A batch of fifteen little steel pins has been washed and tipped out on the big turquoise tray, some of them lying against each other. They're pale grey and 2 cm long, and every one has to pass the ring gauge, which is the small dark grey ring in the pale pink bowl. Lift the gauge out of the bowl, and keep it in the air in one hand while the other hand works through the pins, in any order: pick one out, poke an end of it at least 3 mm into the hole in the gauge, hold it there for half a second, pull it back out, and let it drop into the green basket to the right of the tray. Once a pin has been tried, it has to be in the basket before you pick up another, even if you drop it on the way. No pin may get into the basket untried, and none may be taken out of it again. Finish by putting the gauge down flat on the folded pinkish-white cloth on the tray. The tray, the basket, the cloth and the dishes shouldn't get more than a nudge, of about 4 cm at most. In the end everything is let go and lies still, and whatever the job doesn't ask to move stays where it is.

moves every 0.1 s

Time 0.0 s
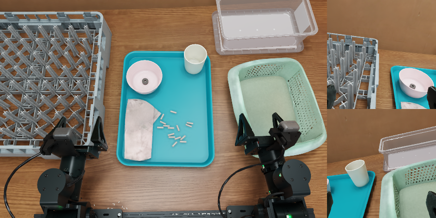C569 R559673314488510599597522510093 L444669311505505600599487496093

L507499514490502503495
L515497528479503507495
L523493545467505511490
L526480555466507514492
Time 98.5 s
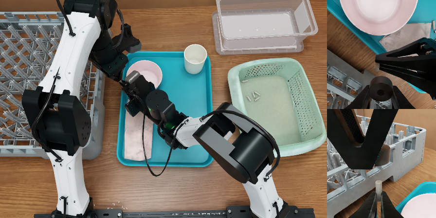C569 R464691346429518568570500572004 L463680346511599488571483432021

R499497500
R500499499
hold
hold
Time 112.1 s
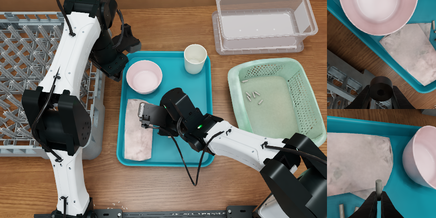C569 R489698327444567549525457587004 L463680346511599488571483432021

R487477525499528544496
R487484525495524544496
R487493524491521544496
R479497528489517541496
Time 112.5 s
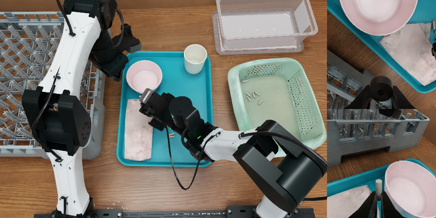C569 R481693334429532563558475578004 L463680346511599488571483432021

R471498533489514539496
R462495535491511527496
R457486536495509517496
R468473529499508511496
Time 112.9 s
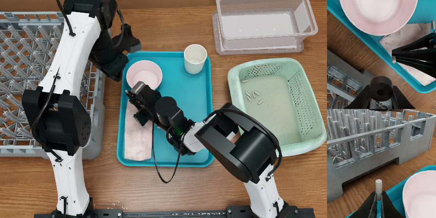C569 R467697341425523562563497577004 L463680346511599488571483432021

R482469523501509508496
R495474518502509506496
R500477517502509506496
R502478516502508505496
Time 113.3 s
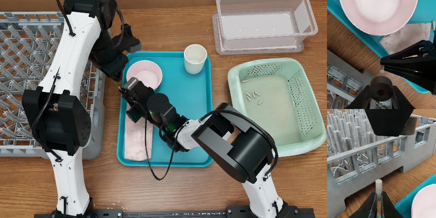C569 R464696342425522562564499577004 L463680346511599488571483432021

R503479516502508505496
R502479515503508505496
R502478515503508505496
R503481513502507504496
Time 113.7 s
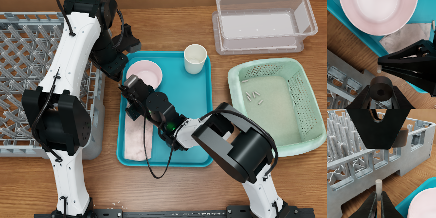C569 R464694344427520565566500575004 L463680346511599488571483432021

R503486509502505503496
R503488506502503502496
R502490503
R501491502
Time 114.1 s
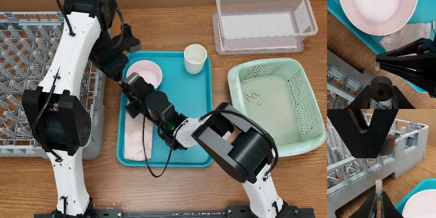C569 R464693346429519568569500572004 L463680346511599488571483432021

R500491501
R500491501
R499492501
R499496500
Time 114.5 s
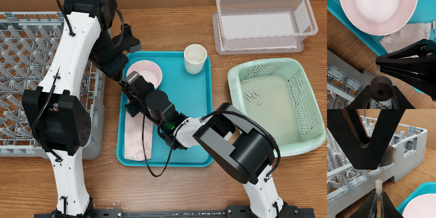C569 R464691346429518568569500572004 L463680346511599488571483432021

hold
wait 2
R502499500
R503497500499500499496
R503493499
